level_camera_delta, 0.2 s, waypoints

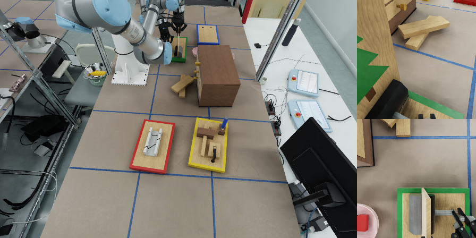R 11 784 1343, 1 100 0, -100 1 7, 6. L -71 907 1347, 26 71 -66, -93 0 -36, 12. Camera 1006, 1 82 57, 100 -1 0

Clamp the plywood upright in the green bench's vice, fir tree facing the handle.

R500504500500500500494 L500500500500500500488
